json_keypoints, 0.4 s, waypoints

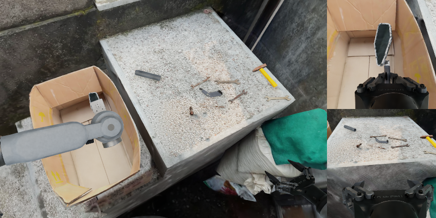R 304 -476 362, 77 28 -57, 36 -93 2, 102. L 538 171 260, 48 20 -86, 39 -92 1, 16. Camera 145 -2 1103, 47 -9 -88, -5 -100 7
{"right": {"points": [212.1, -510.1, 431.2, 282.7, -419.3, 361.2, 326.1, -533.1, 363.5]}, "left": {"points": [480.3, 147.1, 362.4, 544.7, 154.4, 259.9, 530.5, 187.4, 259.6]}}

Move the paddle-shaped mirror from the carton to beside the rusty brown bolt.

{"left": {"points": [497.1, 79.6, 480.5, 563.5, 84.6, 380.1, 558.3, 103.9, 379.7]}}
